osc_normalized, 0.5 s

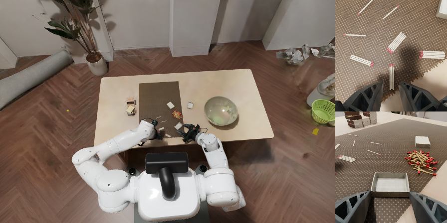R 453 -98 9, 63 62 -47, 70 -72 0, 49. L 391 78 44, 30 -16 -94, -47 -88 0, 20. Camera -118 -1 1262, 49 -1 -87, -3 -100 -1

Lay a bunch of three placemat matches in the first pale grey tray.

[0.000, 0.000, 0.000, 0.000, 0.000, 0.000, -0.11, 0.065, -0.036, -0.200, -0.001, 0.004, 0.003, 0.57]
